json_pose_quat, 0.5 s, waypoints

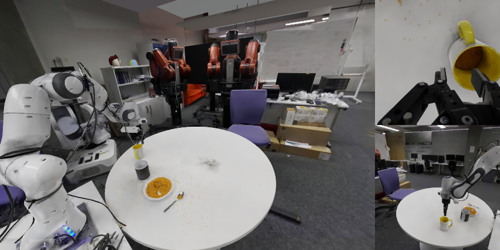R 534 285 137, -1 -2 -100, -48 88 -1, 40. Camera 129 -691 696, 64 65 -41, 69 -72 -8
{"arm": {"position": [0.534, 0.285, 0.137], "rotation": [0.009, 0.248, -0.969, 0.007], "gripper": 0.040}}

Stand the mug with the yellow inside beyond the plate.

{"arm": {"position": [0.539, 0.285, 0.079], "rotation": [-0.002, 0.251, -0.968, 0.003]}}
